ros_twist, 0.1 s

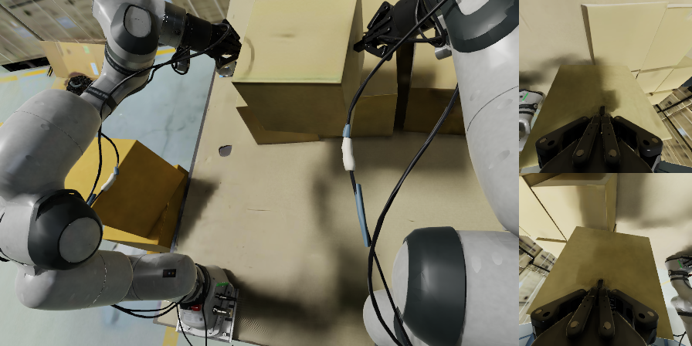R 549 -181 485, 18 75 -63, -98 6 -20, 0. L 574 97 490, 18 -64 -75, 97 1 23, 0. Camera -1 -205 1038, 37 35 -86, 13 -94 -32

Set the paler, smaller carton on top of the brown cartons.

right_twist: {linear: {x: 0.062, y: 0.045, z: -0.002}, angular: {x: 0.00, y: 0.00, z: 0.00}}
right_gripper: {position: 0.000}
left_twist: {linear: {x: 0.059, y: 0.045, z: -0.003}, angular: {x: 0.02, y: 0.01, z: 0.03}}
left_gripper: {position: 0.000}
